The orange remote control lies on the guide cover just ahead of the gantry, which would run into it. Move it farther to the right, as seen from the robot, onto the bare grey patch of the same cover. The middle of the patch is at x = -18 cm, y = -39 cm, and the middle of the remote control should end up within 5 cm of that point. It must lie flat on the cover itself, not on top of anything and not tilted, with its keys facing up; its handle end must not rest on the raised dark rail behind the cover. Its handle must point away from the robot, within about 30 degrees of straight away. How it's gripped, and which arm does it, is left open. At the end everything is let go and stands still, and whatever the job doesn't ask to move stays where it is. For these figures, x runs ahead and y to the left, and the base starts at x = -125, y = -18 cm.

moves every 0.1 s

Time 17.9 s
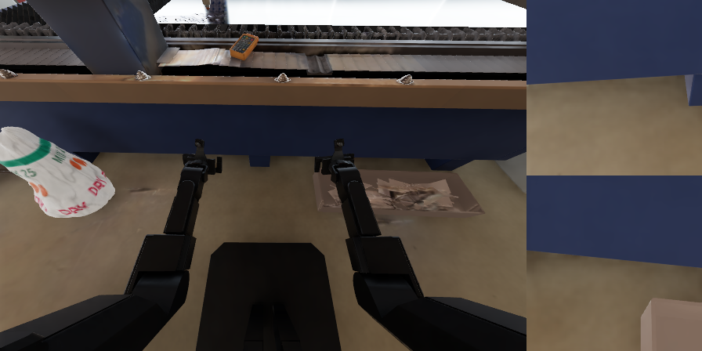C560 R571630348505553584599486503099e580606231 L438632347491554584599515501099e433606230

L499497503e497499503 B500500498
R502499501 L497488511501502500500e487495511
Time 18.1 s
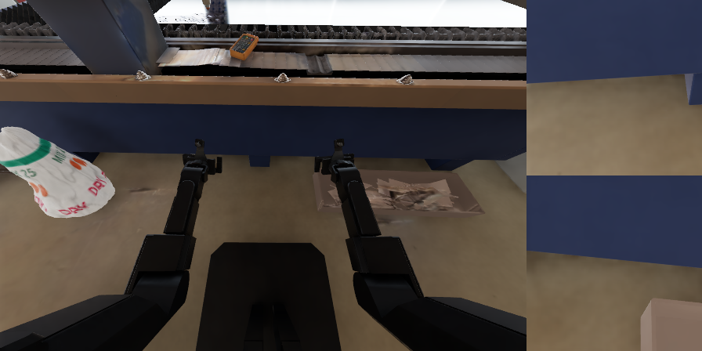C560 R571630348505553584599486503099e580606231 L438632347491554584599514501099e432605231

R502499501 L491475522501503499500e474488522
R502499501 L482458534502504501500e458479535
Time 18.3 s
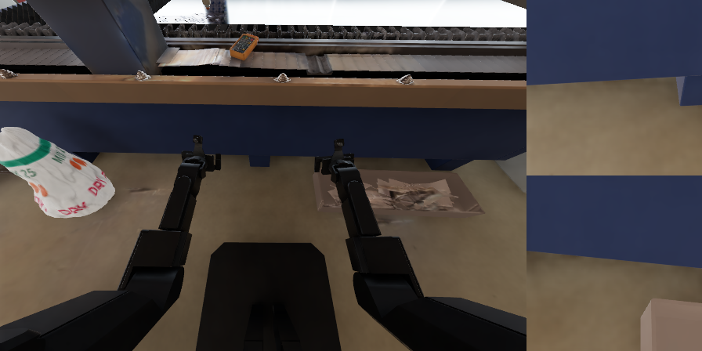C560 R571630348505553584599486503099e580606231 L438630349494555583599512499099e429604233

R502499501 L474445540503504503500e448469543
R502499501 L470441538501505503500e442459544
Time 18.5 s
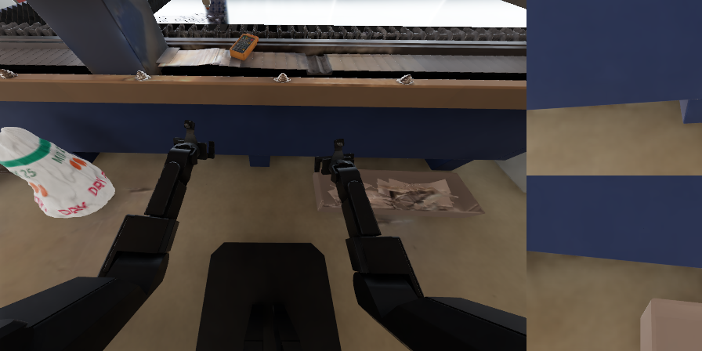C560 R571630348505553584599486503099e580606231 L432617359497555584599511496099e417597243

L465438534498505503500e440449543
L457435529496503505500e439439539
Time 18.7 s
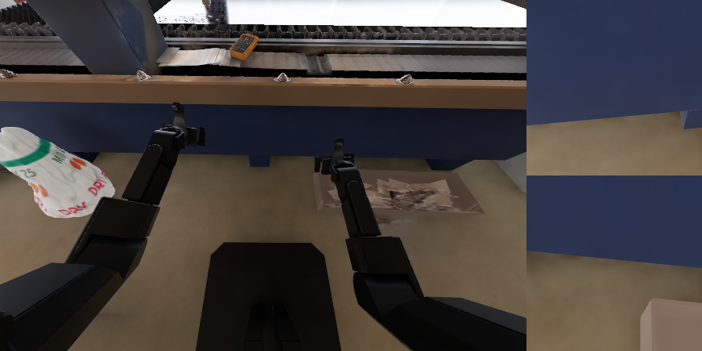C560 R571630348505553584599486503099e580606231 L426605365500557582599511493099e405587251

L448433521494500505500e440430532
L442436511492498505500e443424521
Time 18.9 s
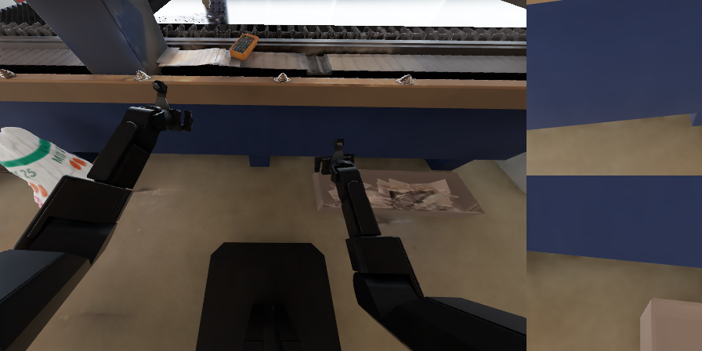C560 R571630348505553584599486503099e580606231 L416593368499562579599511492099e393573256

L436438500491495505500e448422509
L432442490489493504500e454423498
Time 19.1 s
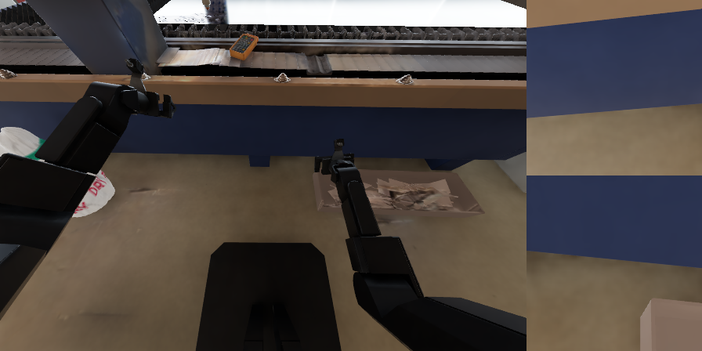C560 R571630348505553584599486503099e580606231 L405581367496568574599511494099e384558258

L433446481489491502500e462428488
L436452475490490501500e469435481
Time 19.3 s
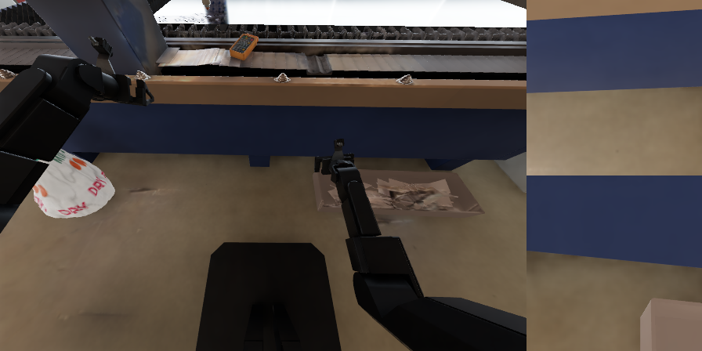C560 R571630348505553584599486503099e580606231 L393571363493573568599510499099e377545255

L443459471491490500500e476445477
L452468471492490499500e482456477
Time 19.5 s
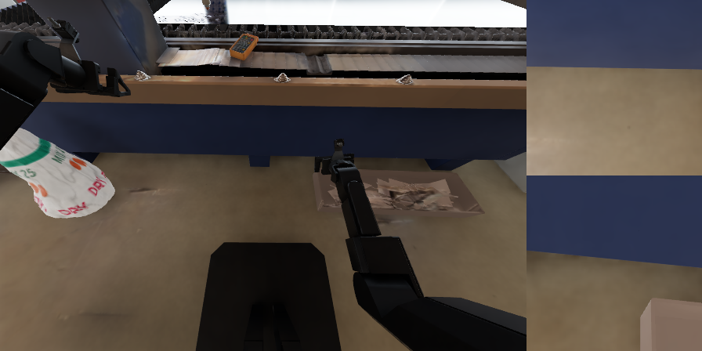C560 R571630348505553584599486503099e580606231 L383563357490578562599509505099e372535251

L464477476495492498500e488468481
L477487485497495499500e493481487
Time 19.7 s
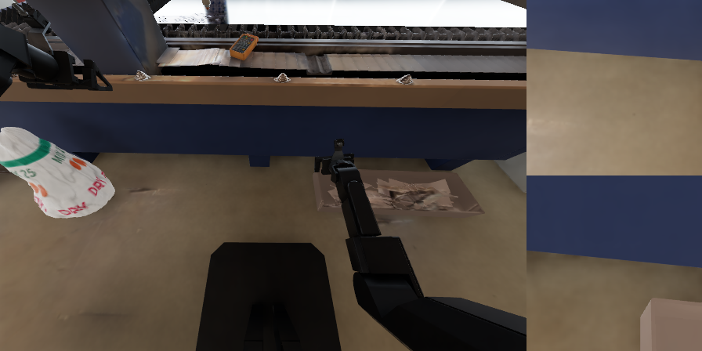C560 R571630348505553584599486503099e580606231 L377559353488579560599508509099e370530248

L489495493498498500500e497491494
L497499498
